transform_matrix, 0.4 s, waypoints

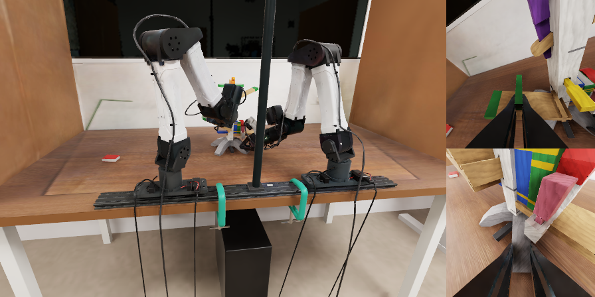R 332 -26 31, 56 67 -49, 76 -65 -1, 26. L 335 92 156, 95 17 -26, 7 -93 -36, 8. Camera -597 174 378, 93 -11 -36, -12 -99 0
right matrix: 0.326 0.761 0.561 0.332 0.366 -0.649 0.667 -0.026 0.871 -0.012 -0.491 0.031; gripper: 0.026
left matrix: 0.299 0.066 0.952 0.335 -0.325 -0.931 0.166 0.092 0.897 -0.359 -0.257 0.156; gripper: 0.008

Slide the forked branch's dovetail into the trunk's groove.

right gripper: 0.015
left matrix: 0.295 0.066 0.953 0.345 -0.323 -0.932 0.165 0.092 0.899 -0.357 -0.254 0.156; gripper: 0.000
